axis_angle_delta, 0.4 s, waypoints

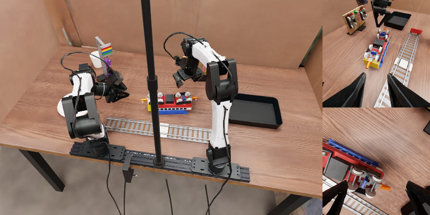R 377 -79 145, 15 10 -98, 64 -77 2, 89. L 217 184 194, 46 -76 -45, -86 -51 -1, 32. Camera -472 -96 919, 65 11 -75, 17 -99 0

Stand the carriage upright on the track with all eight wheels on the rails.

right position: -2.3 3.6 -0.9; rotation: -0.19 0.06 0.98 29.8; gripper: 8.9
left position: 0.0 0.0 0.0; rotation: 0.28 -0.92 -0.29 0.1
